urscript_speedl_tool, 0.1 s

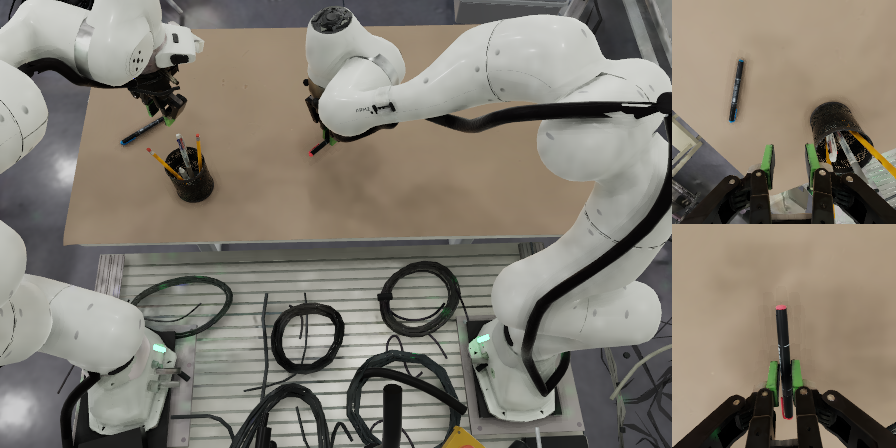R 4 1000 671, 0 100 0, 70 0 -71, 10. L -338 889 644, -10 99 -2, 85 8 -52, 31. Camera 1049, 1 91 42, 100 -1 0

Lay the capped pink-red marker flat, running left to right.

speedl(in_tool([0.080, -0.069, 0.000, -0.01, 0.02, 0.65]), a=5) # right
rq_move(255) # right
speedl(in_tool([0.011, -0.104, 0.087, -0.03, 0.05, 0.23]), a=5) # left
rq_move(157) # left
